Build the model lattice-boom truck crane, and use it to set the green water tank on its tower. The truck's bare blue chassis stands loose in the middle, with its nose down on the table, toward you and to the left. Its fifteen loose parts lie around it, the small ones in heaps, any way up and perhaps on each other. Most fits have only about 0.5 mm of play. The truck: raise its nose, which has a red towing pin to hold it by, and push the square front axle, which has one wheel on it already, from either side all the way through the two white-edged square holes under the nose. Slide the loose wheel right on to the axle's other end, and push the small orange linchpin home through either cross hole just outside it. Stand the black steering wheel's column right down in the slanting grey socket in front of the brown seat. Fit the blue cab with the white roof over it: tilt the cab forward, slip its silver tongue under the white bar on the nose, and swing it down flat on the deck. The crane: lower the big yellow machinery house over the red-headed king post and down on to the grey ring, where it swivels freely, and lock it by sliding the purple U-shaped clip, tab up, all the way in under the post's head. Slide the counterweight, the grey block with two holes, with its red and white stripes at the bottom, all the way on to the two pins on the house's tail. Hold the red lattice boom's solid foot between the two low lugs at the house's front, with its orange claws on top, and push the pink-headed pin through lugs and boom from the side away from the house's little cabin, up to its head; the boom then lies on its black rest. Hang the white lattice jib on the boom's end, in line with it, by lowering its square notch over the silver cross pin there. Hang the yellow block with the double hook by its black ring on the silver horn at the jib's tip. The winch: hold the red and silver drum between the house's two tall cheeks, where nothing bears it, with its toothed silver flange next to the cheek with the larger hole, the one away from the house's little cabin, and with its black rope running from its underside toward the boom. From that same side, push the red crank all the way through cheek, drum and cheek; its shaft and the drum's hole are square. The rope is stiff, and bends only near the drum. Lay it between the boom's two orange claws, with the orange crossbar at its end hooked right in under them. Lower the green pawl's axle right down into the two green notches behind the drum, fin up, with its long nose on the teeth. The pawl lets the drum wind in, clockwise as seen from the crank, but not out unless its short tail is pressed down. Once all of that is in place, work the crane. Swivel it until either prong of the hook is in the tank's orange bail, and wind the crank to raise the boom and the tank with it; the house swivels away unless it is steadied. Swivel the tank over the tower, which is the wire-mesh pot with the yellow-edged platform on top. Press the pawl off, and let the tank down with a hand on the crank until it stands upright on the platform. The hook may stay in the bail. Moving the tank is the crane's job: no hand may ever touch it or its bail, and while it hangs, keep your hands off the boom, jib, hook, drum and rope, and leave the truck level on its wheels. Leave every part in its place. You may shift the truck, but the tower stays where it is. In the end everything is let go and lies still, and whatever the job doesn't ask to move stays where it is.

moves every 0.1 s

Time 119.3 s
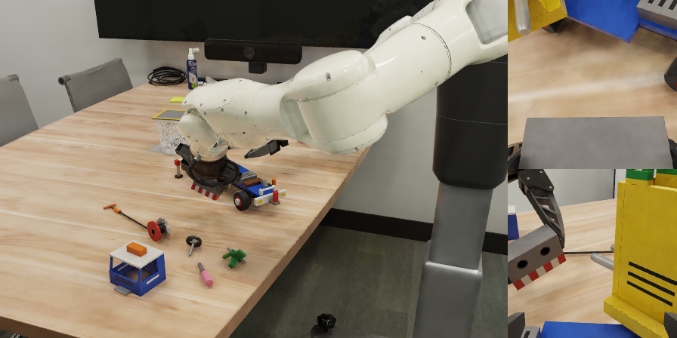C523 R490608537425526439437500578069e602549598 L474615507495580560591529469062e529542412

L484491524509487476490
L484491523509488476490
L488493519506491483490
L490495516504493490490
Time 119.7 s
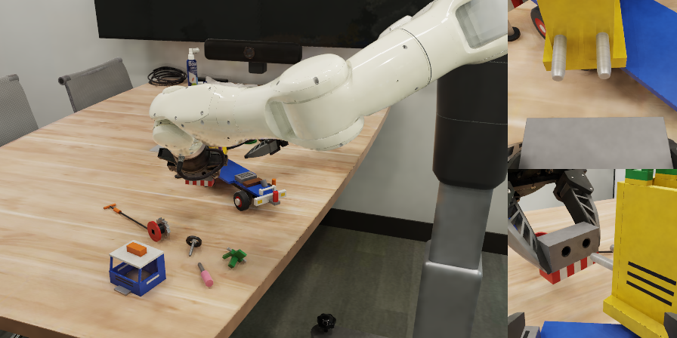C523 R490608537425526440437499578069e602549598 L469613516508572569599503485062e525545425

L496496513502497495490
L498498509
L499497506
L500498504
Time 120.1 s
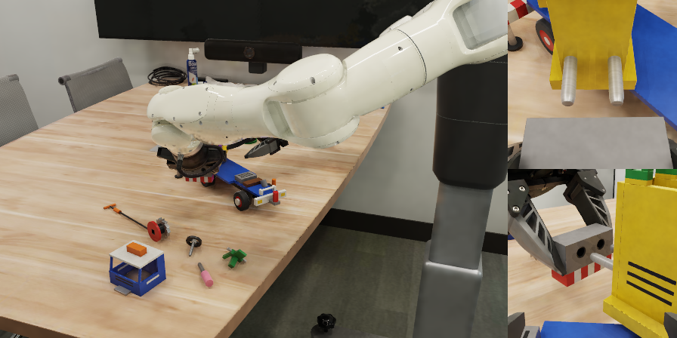C523 R490608537425526440437499578069e602549598 L469613519509571570599500487062e524546428

L499498502
L499498501
L499498501
L499499501
L499499501
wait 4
L499499503501500500490
L499500506501501500490
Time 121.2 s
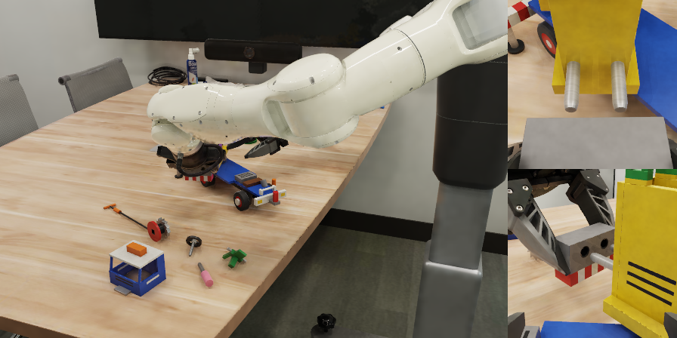C523 R490608537425526440437499578069e602549598 L469612520509571570599500487062e524546429

L500500505
L501500502
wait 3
L502501501
L502501502
L501500502
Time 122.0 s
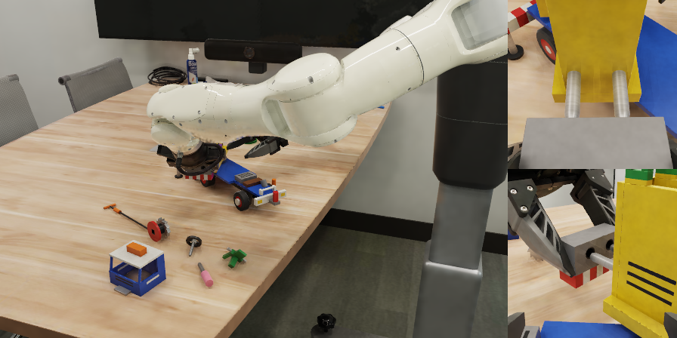C523 R490608537425526440437499578069e602549598 L469612522510570571599500486062e524546430

hold
hold
hold
L501501502
L501501504
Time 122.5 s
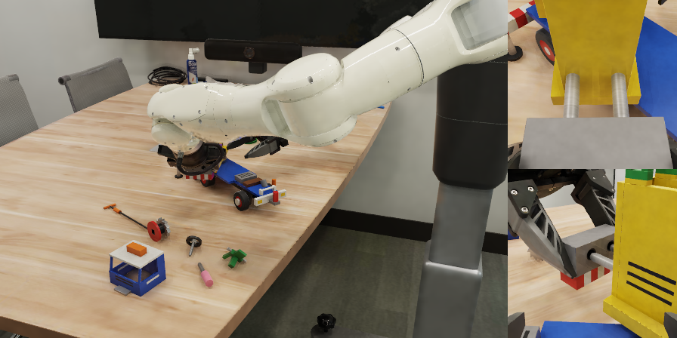C523 R490608537425526440437499578069e602549598 L469612522510570570599500486062e524546430

L501501505
L501501505
L500500503
hold
